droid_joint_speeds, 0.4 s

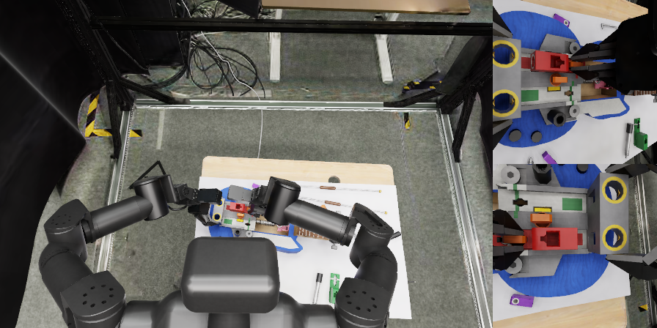R joints -42 -30 79 -99 -14 63 33, 363 -52 110, 4 26 -97, 99 -13 0, 13. L joints -46 44 -88 -92 20 15 -37, 350 71 124, -7 -60 -79, -99 11 0, 88. Camera 59 -16 1364, 36 -1 -93, 3 -100 2

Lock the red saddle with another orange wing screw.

[0.23, 0.07, -0.30, -0.06, -0.12, 0.29, -0.27, 1.00, 0.00, 0.00, 0.00, 0.00, 0.00, 0.00, 0.00, 0.56]
